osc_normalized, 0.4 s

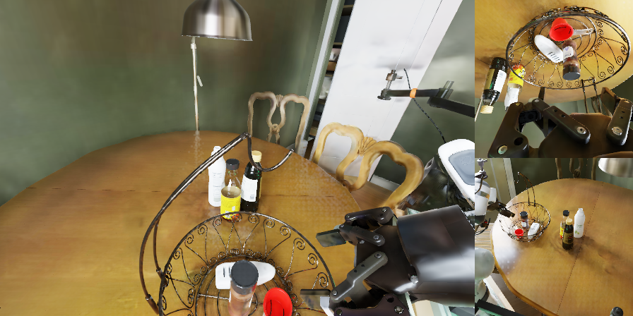R 343 296 213, 68 1 -73, -2 100 0, 87. Camera 364 487 461, 42 -76 -50, -85 -52 6

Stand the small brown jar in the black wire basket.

done
